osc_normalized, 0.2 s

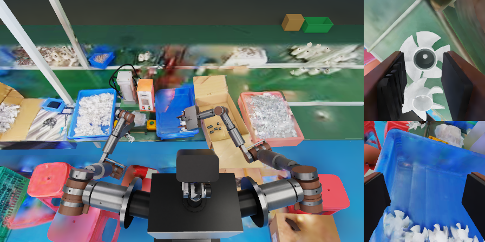R 533 48 161, 10 81 -58, 95 10 30, 58. L 520 421 33, 7 7 -99, 77 -64 1, 27. Camera -189 49 1273, 55 -1 -84, -1 -100 1

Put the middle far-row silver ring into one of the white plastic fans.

[0.000, 0.000, 0.000, 0.000, 0.000, 0.000, -0.59, -0.005, 0.001, -0.003, 0.001, 0.002, 0.002, 0.07]
